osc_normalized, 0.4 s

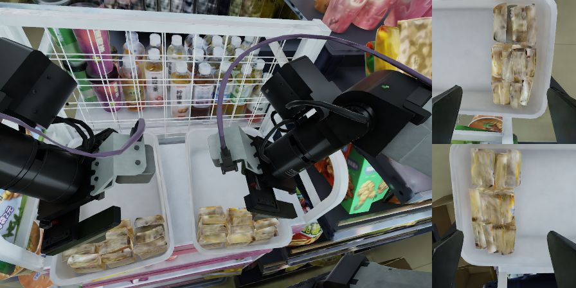R 201 -171 183, 6 50 -86, 99 -15 -2, 86. L 227 79 195, -3 -53 -85, -100 4 1, 87. Camera 61 -2 566, 54 -28 -80, -28 -95 15

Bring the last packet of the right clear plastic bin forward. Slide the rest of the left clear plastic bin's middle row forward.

[0.003, 0.000, 0.000, 0.002, 0.004, 0.003, -1.00, 0.000, 0.000, 0.000, 0.000, 0.000, 0.000, -0.99]
